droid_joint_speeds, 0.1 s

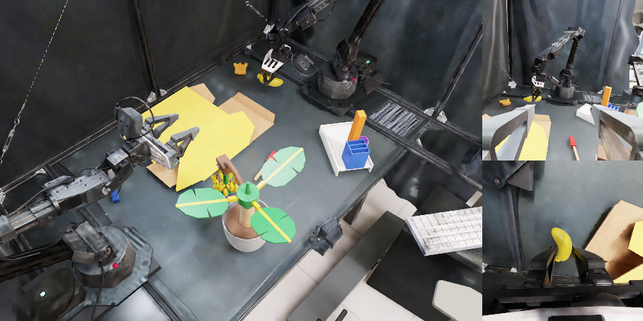R joints -39 -17 52 -6 48 -143, 170 -297 69, 13 3 -99, -30 96 -1, 27. L joints 3 -56 70 -1 -16 -3, 12 176 305, 4 -100 1, -99 -3 10, 63. Camera -510 512 918, 45 -44 -78, -71 -71 0

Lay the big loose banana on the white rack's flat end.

[0.53, -0.09, -0.05, 0.00, 0.20, 0.17, 1.00, 0.00, 0.00, 0.00, 0.00, 0.00, 0.00, 0.00]
